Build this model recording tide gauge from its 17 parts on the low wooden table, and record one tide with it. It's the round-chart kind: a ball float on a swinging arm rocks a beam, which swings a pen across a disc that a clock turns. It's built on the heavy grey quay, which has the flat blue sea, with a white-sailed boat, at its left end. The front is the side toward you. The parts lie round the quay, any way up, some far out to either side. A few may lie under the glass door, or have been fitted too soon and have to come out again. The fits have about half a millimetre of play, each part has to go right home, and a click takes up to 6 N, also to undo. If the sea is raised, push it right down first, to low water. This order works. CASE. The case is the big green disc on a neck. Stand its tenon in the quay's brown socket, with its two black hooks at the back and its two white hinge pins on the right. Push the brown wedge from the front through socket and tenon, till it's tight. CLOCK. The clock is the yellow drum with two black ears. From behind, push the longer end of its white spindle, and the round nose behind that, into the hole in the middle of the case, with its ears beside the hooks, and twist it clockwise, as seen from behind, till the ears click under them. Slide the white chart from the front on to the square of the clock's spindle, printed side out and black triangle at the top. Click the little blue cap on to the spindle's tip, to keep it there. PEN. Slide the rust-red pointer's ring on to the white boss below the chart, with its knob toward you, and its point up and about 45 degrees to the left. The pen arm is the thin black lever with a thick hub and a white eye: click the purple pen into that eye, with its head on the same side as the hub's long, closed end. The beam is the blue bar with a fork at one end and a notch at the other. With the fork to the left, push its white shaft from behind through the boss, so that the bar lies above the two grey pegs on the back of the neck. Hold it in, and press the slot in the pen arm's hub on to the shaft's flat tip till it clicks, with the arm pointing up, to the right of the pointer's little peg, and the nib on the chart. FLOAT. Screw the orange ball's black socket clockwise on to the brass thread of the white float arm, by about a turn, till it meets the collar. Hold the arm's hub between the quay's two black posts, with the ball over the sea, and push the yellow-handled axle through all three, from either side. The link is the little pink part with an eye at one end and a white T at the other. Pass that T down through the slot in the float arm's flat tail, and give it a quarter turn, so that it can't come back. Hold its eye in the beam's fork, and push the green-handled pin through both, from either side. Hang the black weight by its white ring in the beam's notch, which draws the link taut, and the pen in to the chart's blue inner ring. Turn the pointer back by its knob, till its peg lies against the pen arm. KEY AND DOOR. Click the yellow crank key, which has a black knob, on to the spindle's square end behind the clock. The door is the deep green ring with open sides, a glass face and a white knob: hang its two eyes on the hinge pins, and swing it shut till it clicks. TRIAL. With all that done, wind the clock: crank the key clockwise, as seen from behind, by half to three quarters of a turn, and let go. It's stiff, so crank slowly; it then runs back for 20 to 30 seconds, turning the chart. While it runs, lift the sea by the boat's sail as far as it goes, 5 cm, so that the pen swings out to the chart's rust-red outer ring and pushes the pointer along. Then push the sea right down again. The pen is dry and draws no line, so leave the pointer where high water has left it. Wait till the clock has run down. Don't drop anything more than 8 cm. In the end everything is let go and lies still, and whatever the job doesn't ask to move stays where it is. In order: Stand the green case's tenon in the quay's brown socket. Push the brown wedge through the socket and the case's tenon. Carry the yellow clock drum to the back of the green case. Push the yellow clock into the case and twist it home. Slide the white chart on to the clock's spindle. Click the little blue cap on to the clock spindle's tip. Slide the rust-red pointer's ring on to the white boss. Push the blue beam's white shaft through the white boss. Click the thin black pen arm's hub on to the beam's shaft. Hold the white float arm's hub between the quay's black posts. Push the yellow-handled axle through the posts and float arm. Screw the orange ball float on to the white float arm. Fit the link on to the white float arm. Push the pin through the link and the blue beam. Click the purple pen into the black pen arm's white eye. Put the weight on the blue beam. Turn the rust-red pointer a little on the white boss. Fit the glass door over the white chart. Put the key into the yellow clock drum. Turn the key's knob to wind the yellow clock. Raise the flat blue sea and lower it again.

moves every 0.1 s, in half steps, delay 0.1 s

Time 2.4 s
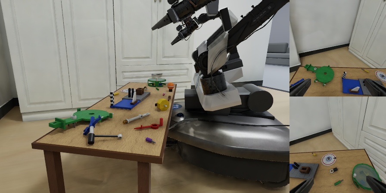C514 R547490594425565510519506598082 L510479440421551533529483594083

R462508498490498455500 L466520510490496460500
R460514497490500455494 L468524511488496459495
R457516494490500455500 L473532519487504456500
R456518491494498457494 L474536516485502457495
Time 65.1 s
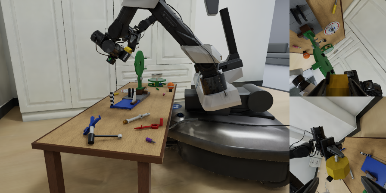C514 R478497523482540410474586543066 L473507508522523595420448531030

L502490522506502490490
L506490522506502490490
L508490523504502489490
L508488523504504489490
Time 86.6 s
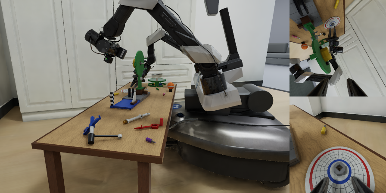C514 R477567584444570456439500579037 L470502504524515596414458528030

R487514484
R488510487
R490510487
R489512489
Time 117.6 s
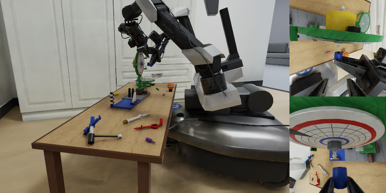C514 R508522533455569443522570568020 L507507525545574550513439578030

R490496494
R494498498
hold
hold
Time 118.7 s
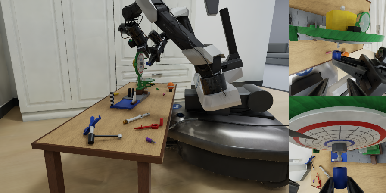C514 R507521532455568443522571567020 L507507525545574550513439578030

R486498509499500497490
R491498507
R496500505
hold
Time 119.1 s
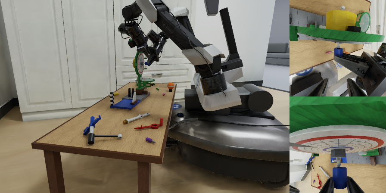C514 R505521533455569443523571567020 L507507525545574550513439578030

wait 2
R504500495
R508498490500498500490
R507498492
R505498493
hold
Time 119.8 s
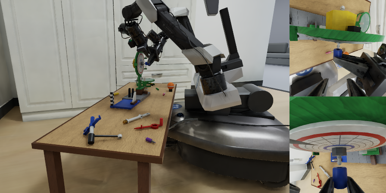C514 R506521533456569442523571567020 L507507525545574550513439578030

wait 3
R497502503
R491504507
R491504507
R491502507
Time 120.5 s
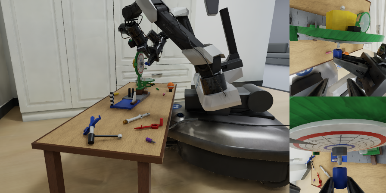C514 R505521533456569442523571567020 L507507525545574550513439578030

R491502505
R490500504
R488502504
R492502503
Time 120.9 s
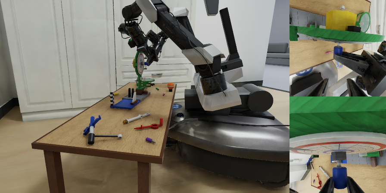C514 R504521533456569442523571567020 L507507525545574550513439578030

R497502503
hold
hold
R497502503
R495502502
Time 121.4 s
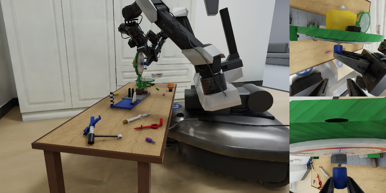C514 R503521534456569442523571567020 L507507525545574550513439578030

R497502503
hold
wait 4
R492500503
R490502504
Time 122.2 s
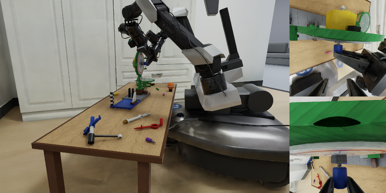C514 R503521534456569442522571567020 L507507525545574550513439578030

R487502506
R490500504
R493500501
R493502501
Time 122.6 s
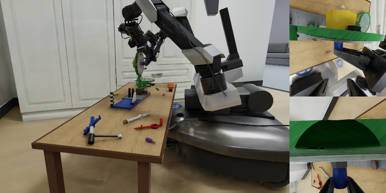C514 R502521534457569442522571567020 L507507525545574550513439578030

R495502502
R495502502
R495502502
R495502502
R495502502
R495502502
R497502503
R497502503
R495502502
R495502502
R497502503
R499502504 L503512471495508502500
R500504504 L503524443491516505500
R502506505498500499490 L502532425487516506500
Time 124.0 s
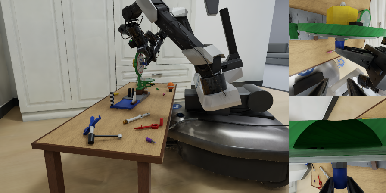C514 R502521534457569441522571567020 L508509522547575546518440578030

R500504504 L494514450491508505500
R500504504500500500514 L497512454491508505500
R500504504503502499509 L501522442491516505500
R500504504503502499506 L503530428488518504500
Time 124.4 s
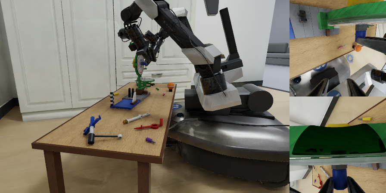C514 R501521535456568441522571566025 L508514512548580536529446579030

R506498496 L501530427487516506500
R508498497 L501530427486516507500
R506498496 L500528431488516508500
R513484510 L499528433491516507500
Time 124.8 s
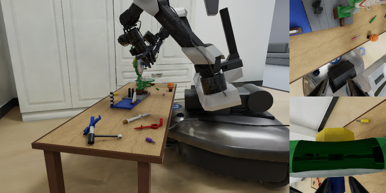C514 R501522535456569442523571567028 L510520498549584522542455579030

R522470522 L501528432489516506500
R524460531 L501528432489516506500
R512470524 L501528432489518506495
R502480512 L500530429488518508495
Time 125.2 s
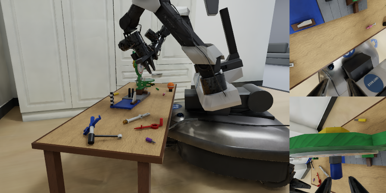C514 R504518538458570442523570567028 L511527485548588508555463575029

R499492504 L502530430489516506500
L504528431489516506500
L503530428488516508500
L504528431489516506500
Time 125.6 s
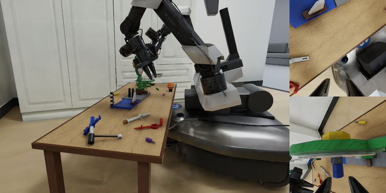C514 R504516539457569442523571567028 L512533471544590495567471569025

L504528431489516506500
L502530430488518508500
L504530431487518506500
L506530431487516506500
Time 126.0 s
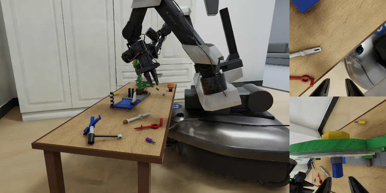C514 R504516539457569442523571567028 L513539458538591481577480560025

L507530429489516506500
L507528429489516506500
L504528431488516508500
L504530431488516508500
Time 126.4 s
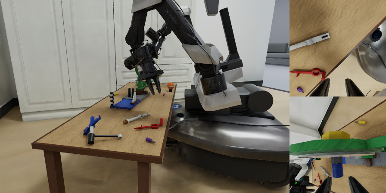C514 R505516539457569442523571567028 L514546445531590469586488550025

L506528436489516506500
L504518457492508503500
L503514465494506504500
L501516464494508504500
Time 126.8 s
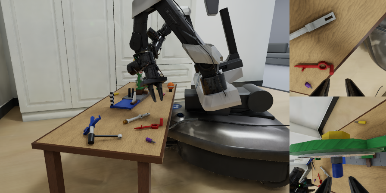C514 R505516539457569442523571567028 L514550435524589461591494541025

L506514464493506501500
L505512472495504502500
L503510477497504503500
L504508480497504501500
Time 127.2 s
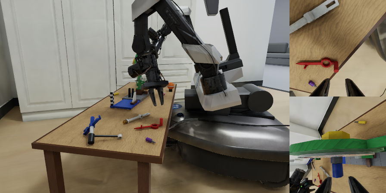C514 R505516539457569442523571567028 L515553429520588457593497536025

L501508481497502501500
L503508482496502500500
L503508482496502500500
L502506484497502501500
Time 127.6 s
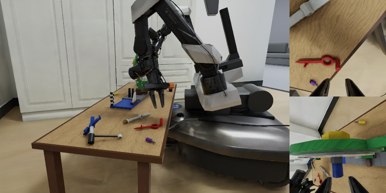C514 R505516539457569442523571567028 L515554426518587455594498533025

L503504488
L500502494
hold
hold
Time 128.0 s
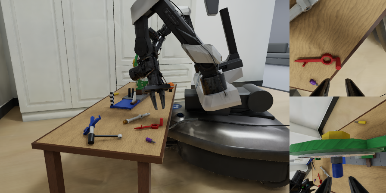C514 R505516539457569442523571567028 L515555425517587454595498532025

hold
L500524494497500503500
L503542493
L512548492
L512532492497498497500
L510524491
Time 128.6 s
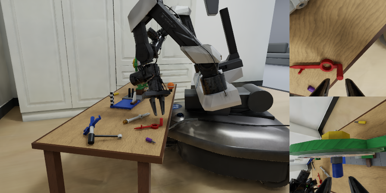C514 R505516539457569442523571567028 L515562424516587453595500532025

L506522491
L506522491497500501500
L506520491
L507516494
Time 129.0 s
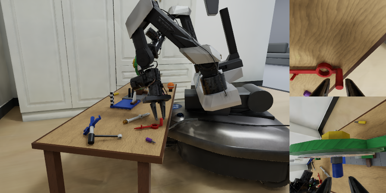C514 R505516539457569442523571567028 L516566423515587452595501532025

L506514491
L506512491
L506512490
L503508493
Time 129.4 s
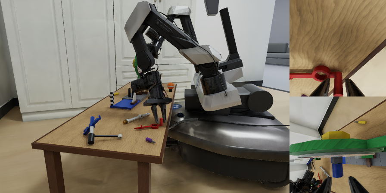C514 R505516539457569442523571567028 L516568422515586452595501532025

L502504494499500497474
L501502498498500499474
L500500500500500500488
L500500500500500500489
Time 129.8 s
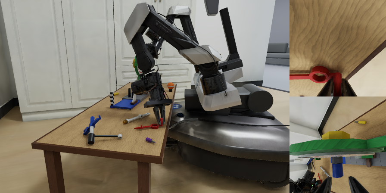C514 R505516539457569442523571567028 L517569421516586451595501532012

L500500500500498500489
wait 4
R489480478489494496500 L502482512503500503490
R478458459480490492500 L501462524504498506490
R467450454476492484500 L495460550509500516490
R472460457477494476500 L489470571512500524490
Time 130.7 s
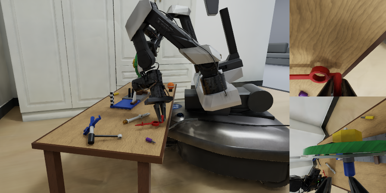C514 R503511535462565434524576561028 L517566423515587452594503535012

R481482473487498484500 L493482555510504517490
R486490477491500484500 L493488555510506517490
R491488475488500476500 L489490565512500524490
R485484473487498478500 L490492569512502524490
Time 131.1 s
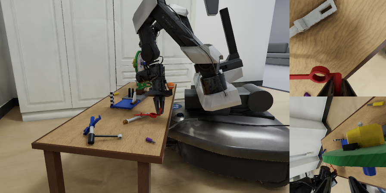C514 R500506530472562427534578553028 L516563434503591458592514537012

R486486475488498476500 L490490574512504524490
R489488474489500474500 L490490578512502524490
R487488478490500477500 L492492574513504522490
R486484475489500478500 L494492573513504522490
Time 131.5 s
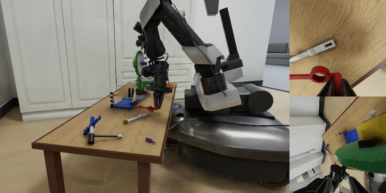C514 R498502525482559421546576547028 L514561447489593465588526540012

R483480474488500476500 L496492576512502524490
R483482474490498481500 L495492571512502520490
R464486477491498490500 L498494570512502520490
R449486477489498496500 L496492574512500524490
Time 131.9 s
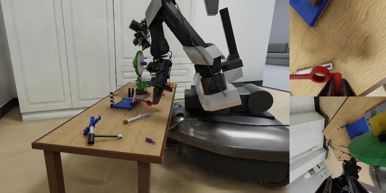C514 R495497521490554417555573541028 L512559460474592472582536544012

R445490480490500498500 L501494567509504521490
R439512495493504497500 L501494567508504518490
R431526507491504494500 L500494569509502521490
R429532515493506495500 L501494567509502521490
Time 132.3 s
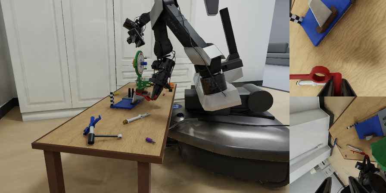C514 R485493518491547412555576535028 L510558473460589477575546548012

R432548525495510491500 L503494564508502518490
R440558532493510484500 L503494564508502518490
R439562538492510482500 L501494567509502521490
R458552529496508488500 L504498543506502513490
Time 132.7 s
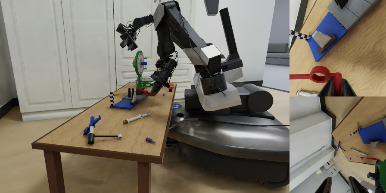C514 R474497522489542410560575528028 L509556486448584482567553552012

R467556528498510484500 L504498549507502514490
R473552530494510478500 L497494561509500521490
R474544528493508480500 L501494567509500521490
R483548526497508475500 L503496568509500521490
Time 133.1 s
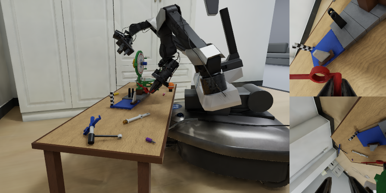C514 R468504527488539409568570521028 L508554496438577486559558556012

R495546517497508471500 L502494572510500523490
R502538512495508474500 L502496565509500521490
R505532509496506473500 L504498564507500520490
R510528508497506471500 L502496570508500523490
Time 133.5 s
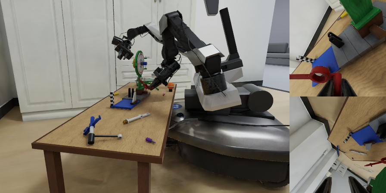C514 R467511530491539408581557516028 L507552509427567490549562561012

R505522509497506475500 L504498566510502519490
R507526509497506475500 L504500566510502519490
R510528508497506471500 L500496571510500523490
R510528508496506473500 L503496568511500522490
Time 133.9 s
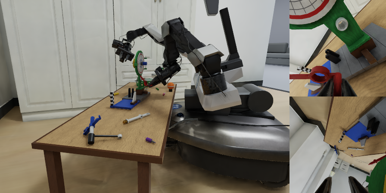C514 R468514532494537407590542511028 L505550521418556493538564566012

R510530508495508470500 L504498566509500521490
R511530511496508466500 L500496569510498523490
R507522509497506475500 L503500553509498516490
R507524509496506473500 L496506537504498510490
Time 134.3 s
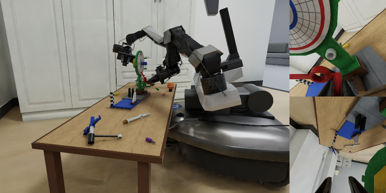C514 R471519533497536407597523506028 L504548534410543496527564572012

R511528511496508466500 L485504533503500510490
R513534512497508460500 L487502523505498509490
R513532512494508461500 L495504502
R511532511494510461500 L501506496
